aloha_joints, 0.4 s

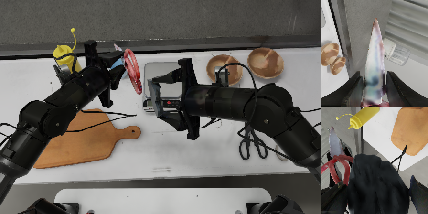R joints 39 72 -80 28 52 95, 230 1 364, 33 78 -53, -74 -14 -66, 74. L joints -26 67 -63 -18 21 -90, 332 95 351, 78 -51 -36, 46 7 89, 27. Camera -3 -4 863, 39 1 -92, -1 -100 -1
[-0.450, 1.165, -1.096, -0.321, 0.370, -1.576, 0.27, 0.678, 1.258, -1.405, 0.486, 0.901, 1.666, 0.74]

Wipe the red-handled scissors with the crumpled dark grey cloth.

[-0.450, 1.165, -1.096, -0.321, 0.370, -1.576, 0.00, 0.670, 1.313, -1.402, 0.480, 0.882, 1.668, 0.33]
